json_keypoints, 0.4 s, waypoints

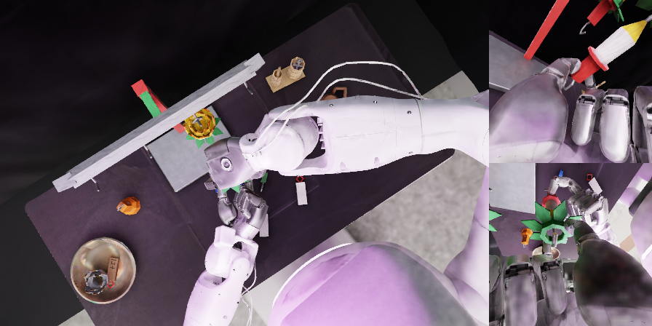R 424 24 300, 6 1 -100, -55 -83 -4, 35, tips -53 -72 197, -51 -120 198, -27 -77 97, -7 -80 91, 11 -88 81. L 433 27 184, 96 -16 25, -15 -99 -3, 14, tips -45 83 190, -45 107 191, -27 77 97, -6 80 92, 12 87 83. Camera 379 24 1045, 6 -5 -100, -58 -81 0
{"right": {"points": [416.9, 22.9, 419.3, 439.0, 47.2, 300.7, 408.5, 1.2, 298.4], "thumb": [-52.6, -72.1, 196.5], "index": [-50.8, -120.0, 197.9], "middle": [-27.1, -77.3, 96.6], "ring": [-6.6, -79.8, 90.8], "little": [11.1, -87.8, 80.9]}, "left": {"points": [318.0, 46.1, 153.9, 430.1, 10.3, 182.9, 435.3, 44.1, 184.1], "thumb": [-44.9, 83.5, 190.1], "index": [-45.3, 106.5, 191.1], "middle": [-27.2, 77.1, 97.1], "ring": [-6.4, 80.3, 92.3], "little": [12.0, 87.4, 83.2]}}

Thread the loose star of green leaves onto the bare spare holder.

{"right": {"points": [418.1, 22.6, 402.0, 435.1, 39.1, 282.9, 415.0, 8.5, 281.4], "middle": [-27.1, -77.3, 96.5]}, "left": {"points": [318.0, 46.0, 153.9, 431.2, 17.3, 183.3, 434.2, 37.1, 184.0], "thumb": [-44.9, 83.4, 190.2]}}
